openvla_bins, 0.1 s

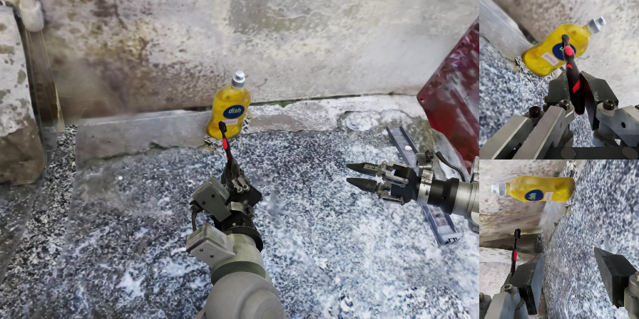R 225 29 898, -90 -21 39, 20 58 79, 48. L -15 9 807, -8 -63 77, 74 -55 -38, 14. Camera 844, 21 -54 -81

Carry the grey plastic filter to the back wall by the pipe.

133 132 132 130 135 121 160 125 129 128 126 121 133 1
